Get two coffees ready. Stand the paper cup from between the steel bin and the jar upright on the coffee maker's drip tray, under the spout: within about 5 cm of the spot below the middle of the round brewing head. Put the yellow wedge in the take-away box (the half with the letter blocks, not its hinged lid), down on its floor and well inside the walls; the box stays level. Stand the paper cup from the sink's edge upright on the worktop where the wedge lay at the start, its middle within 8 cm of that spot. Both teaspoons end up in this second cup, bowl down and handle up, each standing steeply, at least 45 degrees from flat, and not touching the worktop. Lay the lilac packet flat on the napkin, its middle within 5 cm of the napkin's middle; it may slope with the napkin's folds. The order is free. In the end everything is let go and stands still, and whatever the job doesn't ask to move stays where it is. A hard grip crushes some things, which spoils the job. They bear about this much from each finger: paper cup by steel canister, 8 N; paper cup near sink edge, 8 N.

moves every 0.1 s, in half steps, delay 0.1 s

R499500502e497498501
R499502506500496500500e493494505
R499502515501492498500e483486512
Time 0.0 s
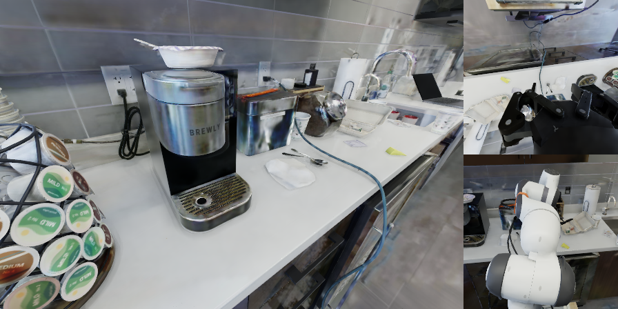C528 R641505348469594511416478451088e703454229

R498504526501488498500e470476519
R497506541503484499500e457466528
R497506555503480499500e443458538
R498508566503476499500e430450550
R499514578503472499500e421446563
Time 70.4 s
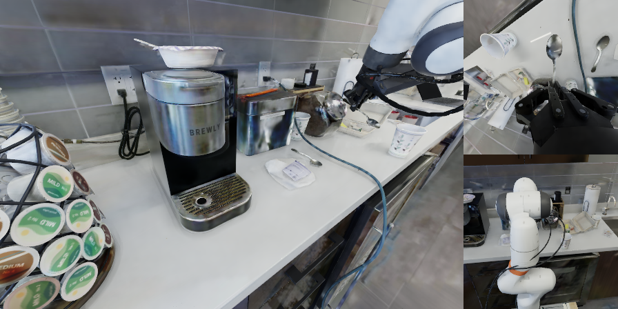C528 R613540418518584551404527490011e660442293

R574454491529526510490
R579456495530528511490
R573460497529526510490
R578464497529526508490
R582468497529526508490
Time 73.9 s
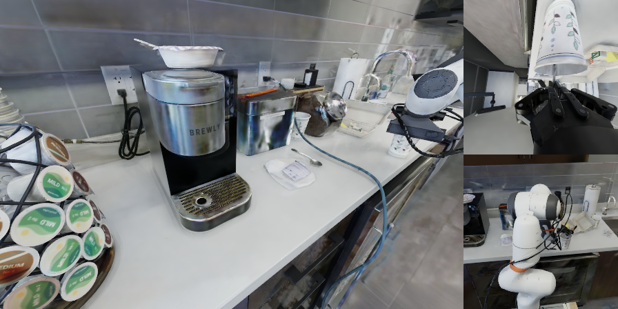C528 R679555428562545564428501569011e664446303

R487514491505496503490
R488512489
R488508489
R489502490
R489498490503498504519
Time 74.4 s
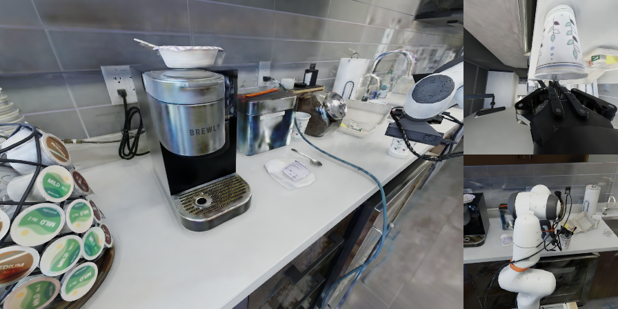C528 R679557428562545564428501569011e664446304

R489498490503498504519
R489498490503498504519
R491496491503498504510
R494496490
R498496490
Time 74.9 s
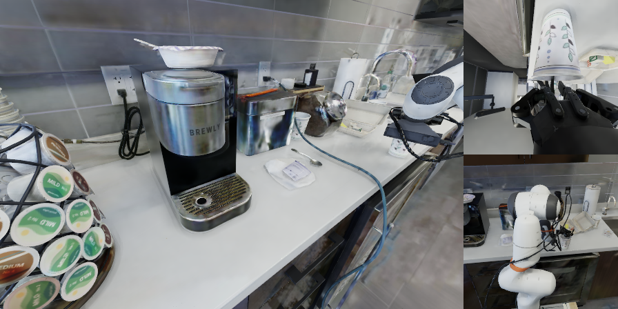C528 R677558428561544565427500569029e663446304

R502494492
R503494495
R502494496
R503498499
hold
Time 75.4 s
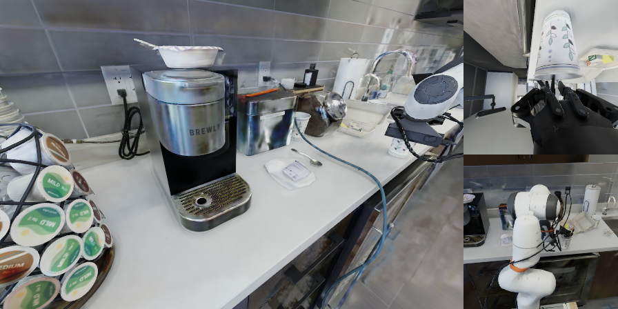C528 R677557427561544566427499569029e664446303

hold
R499504502
R496504503
R496504503
R498504504
R499504502
R501502503
hold
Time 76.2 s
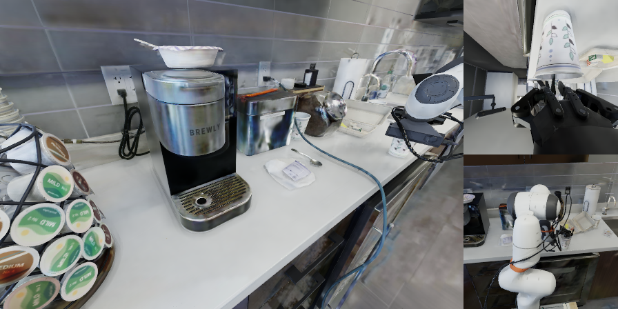C528 R678557427561545566427499569029e664445303

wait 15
R488482489
R474464476
R451452460496496500500
R434444444490492502500
R430442431487490503500
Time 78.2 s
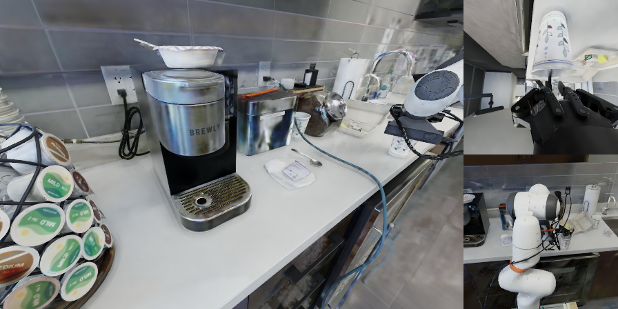C528 R672553427559546567425501566029e664444300

R423458425480484503500
R421474426473480504500
R434488435476482503500
R432494439473480504500
R426498438471478503500
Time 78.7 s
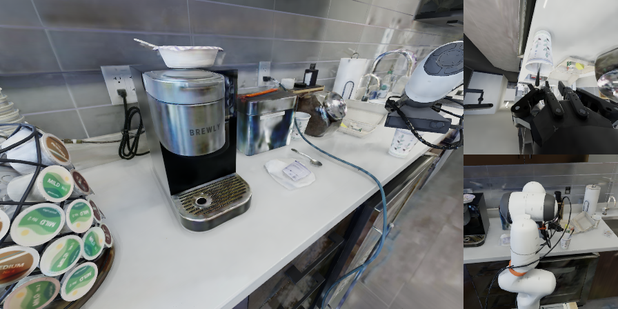C528 R657548420549556567417507555029e665441291

R434498444473480504500
R431496442473478504500
R425498440471476503500
R436498445473480504500
R431498442471480503500
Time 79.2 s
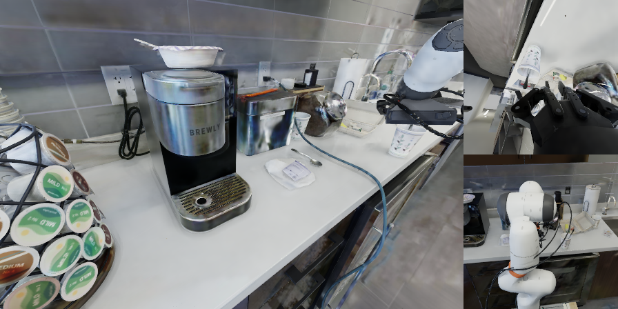C528 R642549414537568563409514538029e665440287

R426498442471478503500
R435498447474480503500
R430498449473478504500
R422500450470476505500
R432498457473478504500
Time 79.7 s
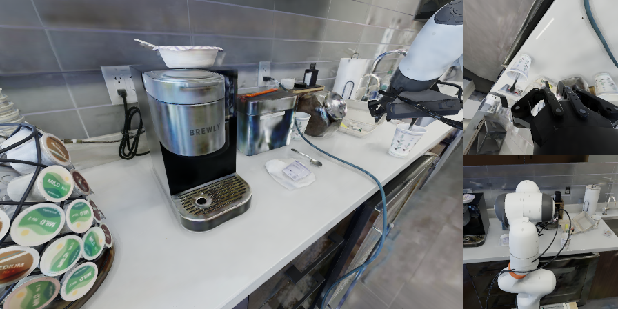C528 R628549407526579555404517521029e665440285

R425502462471478503500
R421508467470476503500
R429512473472480502500
R423524484472480502500
R420536491469478500500
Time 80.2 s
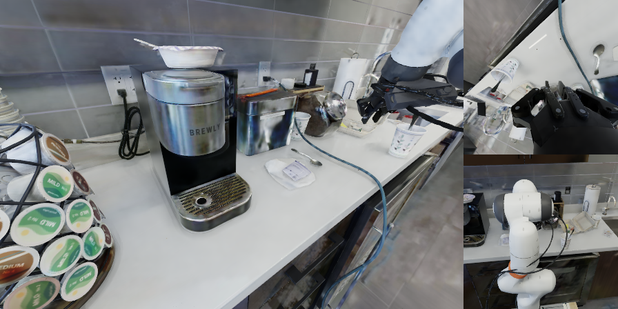C528 R614549403515588546401515502029e663440287

R423540492469480500500
R420546502469480500500
R419552509469480500500
R417556514469480500500
R413558517466480501500
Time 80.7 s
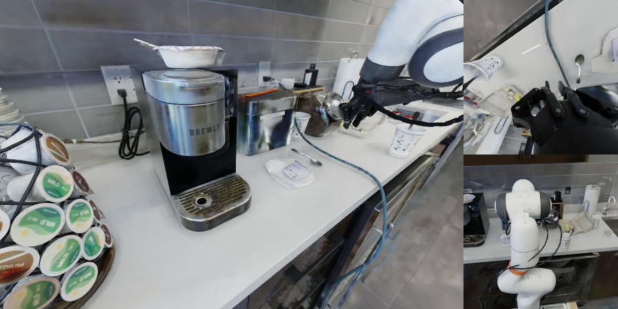C528 R600556406507594533402513484029e657444296

R410560517466480501500
R410560519466478501500
R432544510473486500500
R434544511473486500500
R436542508473486500500
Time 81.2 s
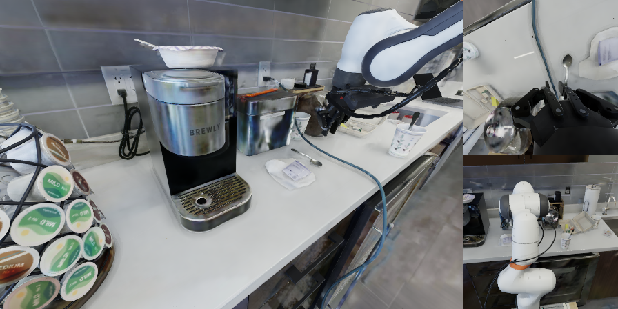C528 R586565411503598520405509469029e649453309

R434540507472486502500
R436536506474486503500
R450530502479490503500
R457524496481492502500
R463520493481494502500
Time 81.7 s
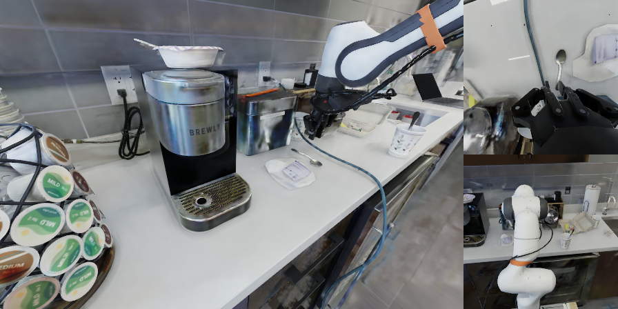C528 R578571415501599511409505460029e645461318

R465516489481496502500
R469514486484496501500
R470514485484496501500
R471514483484498501500
R471514483484498501500
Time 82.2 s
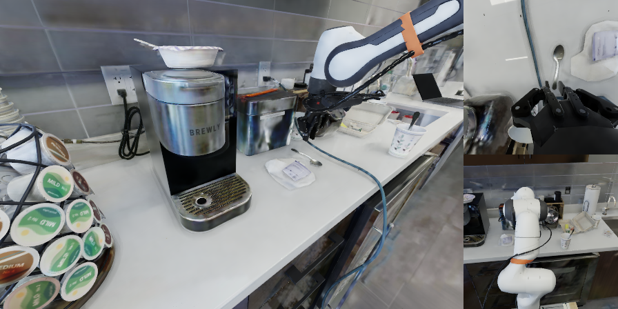C528 R574573416500600507410503456029e642466322

R473512482484498501500
R479508480487498500500
R484506478488500501500
R488502476488502501500
R489502474488502501500
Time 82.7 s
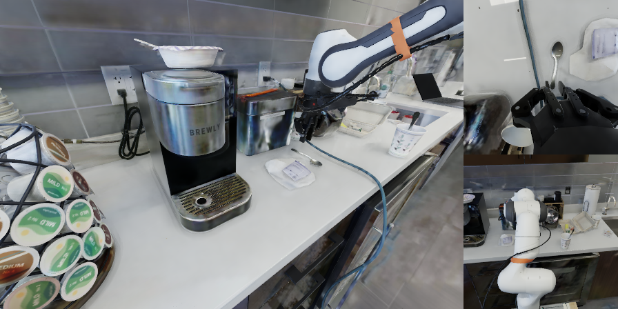C528 R572574417500600505411502455029e641469324

R489500472489502499500
R490500479493500501500
R494502486
R497502492
hold
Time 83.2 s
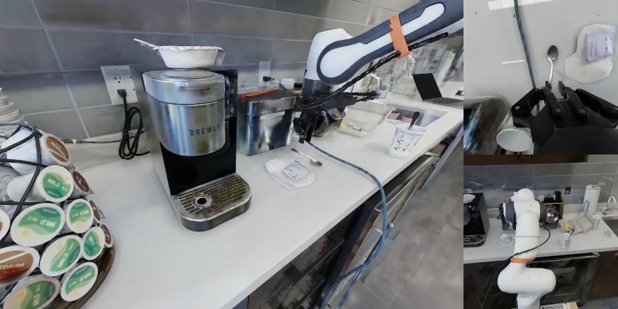C528 R570574414499600500411499455029e641469324

hold
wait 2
R498522508500504500500
R497540514500508500500
R496540516501508498500
R495546520503510499500
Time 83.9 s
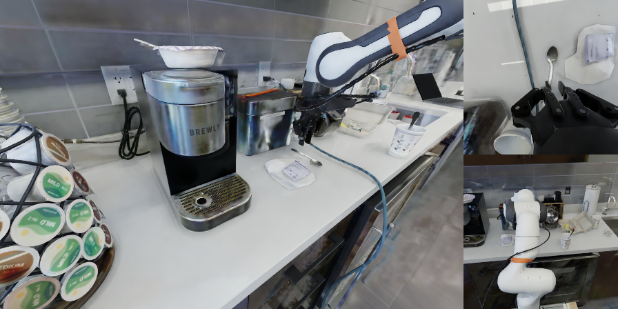C528 R571578414500600498410499455029e640471326

R493542523504510500500
R491538522504510500500
R490528520504510500500
R491524518506508501500
R492520516506508501500
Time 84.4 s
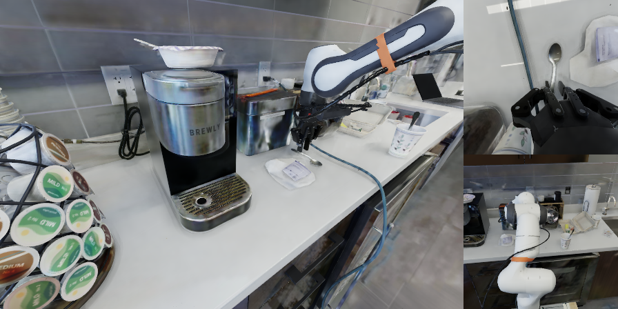C528 R570585415500600497410499457029e639475328

R493520514506508501500
R494516512507508499500
R494516512507508499500
R494516512507508499500
R496514512507506499500
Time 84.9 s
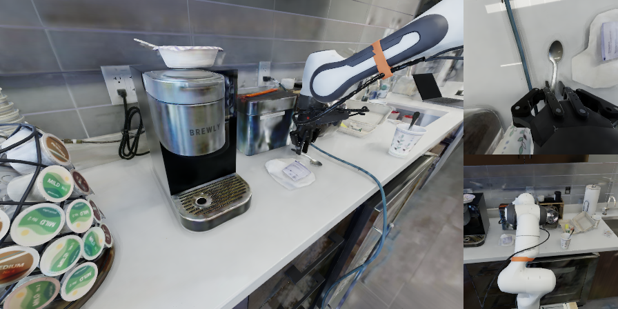C528 R570588415500600497410499457029e638476329

R496514512504506500500
R496510512504506500500
R496506512506506501500
R496506512506506501500
R496506512504506500500
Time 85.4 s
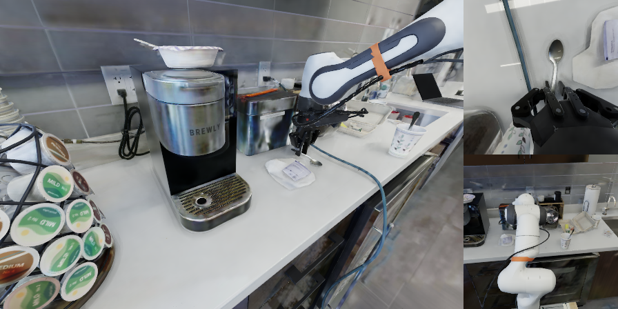C528 R570589415499600498410498457029e638477329

R499506511505506498470
R499506511505506498470
R497506510504506500473
R499506506503504499483
R500506504503502499488
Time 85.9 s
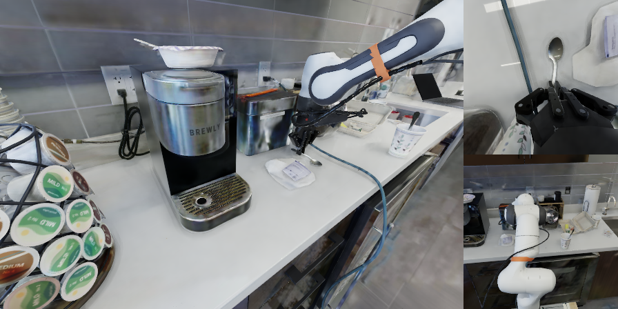C528 R569589417499600499409499459012e637477329

R501506503503502499488
R501506503500500500488
R502506501
R502506501
R500506500
R502506501
R502506501
R502506501
R500506500
R500506500
R500506500
R502506501
R502506501
R502506501
R503482495
R505458489
R520414483505504498490
R532372476508506497490
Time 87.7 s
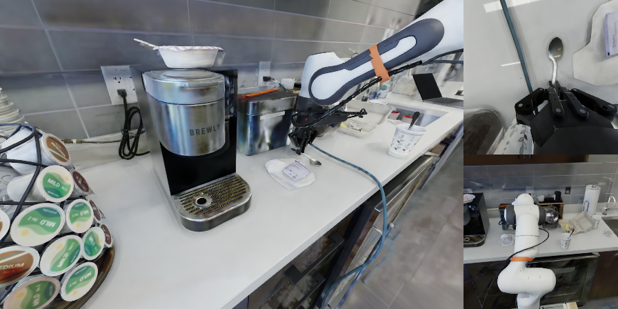C528 R569587417499600501408499460012e638474327

R565356474518516496490
R594358469527524491490
R617372467534530490490
R627388466539532489490
R627396461539532489490
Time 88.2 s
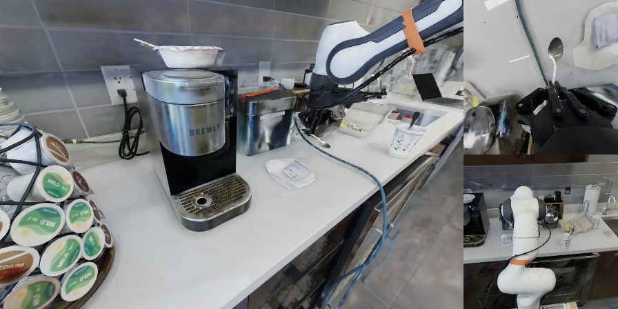C528 R580565421503598518403507476012e643461317

R625400460539532490490
R623400461540530491490
R620398462540530491490
R619400464539530493490
R616402465539530493490
